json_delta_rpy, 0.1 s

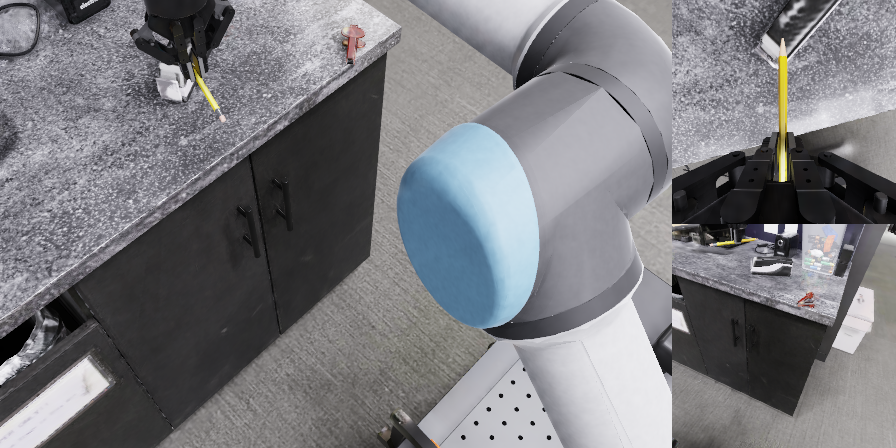R 813 68 139, 0 0 -100, -24 -97 0, 7. Camera 213 376 798, 39 -36 -85, -68 -73 0

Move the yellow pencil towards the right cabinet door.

{"arm": {"position": {"x": 0.7, "y": -1.6, "z": -1.1}, "rotation": {"roll": 0.0, "pitch": 0.0, "yaw": -0.9}, "grip": 0.00}}
